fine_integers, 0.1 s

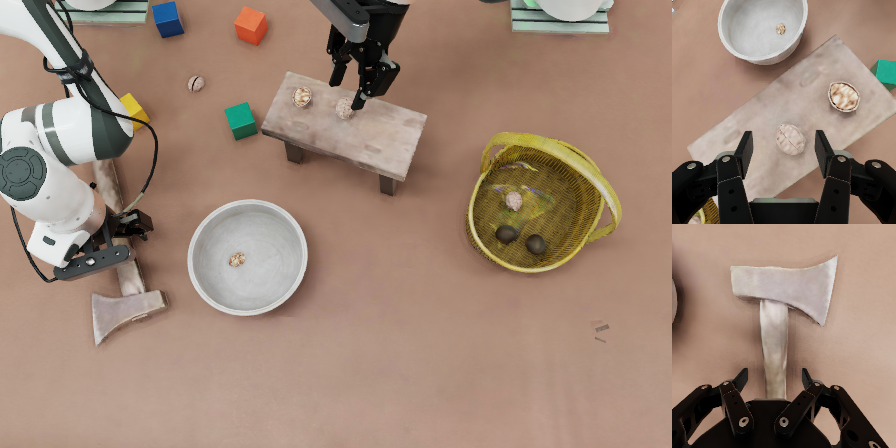R 593 -374 18, -1 1 -100, 34 -94 -1, 88. L 398 47 254, 42 -29 -86, -79 -58 -19, 60. Camera 873 49 1033, -31 -2 -95, -3 100 -1
59298,-37378,1823,-30871,-5428,137,8780,39835,4719,25369,26128,-14136,8169,5987

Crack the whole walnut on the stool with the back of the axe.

59524,-37452,1732,-30906,-5581,-38,4773,40241,4344,25813,28147,-10895,9251,5986
